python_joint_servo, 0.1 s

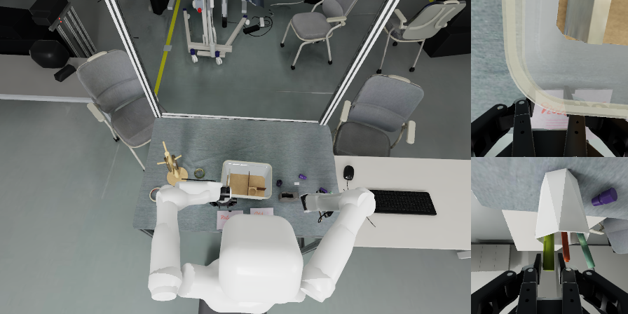R joints -88 -36 147 -93 45 -16 75, 352 -480 137, 17 -80 -57, 98 18 4, 25. L joints -70 11 -108 -79 48 54 -25, 362 70 48, 0 0 -100, 1 -100 0, 41. Camera -19 35 1291, 48 -2 -88, 0 -100 2
right.servo_j([-1.532, -0.625, 2.565, -1.616, 0.790, -0.277, 1.313])
right.gripper.move(0.025)
left.servo_j([-1.221, 0.186, -1.879, -1.384, 0.835, 0.941, -0.435])
left.gripper.move(0.041)

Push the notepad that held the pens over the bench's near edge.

right.servo_j([-1.594, -0.646, 2.563, -1.687, 0.766, -0.286, 1.355])
right.gripper.move(0.027)
left.servo_j([-1.222, 0.186, -1.880, -1.384, 0.837, 0.941, -0.434])
left.gripper.move(0.040)
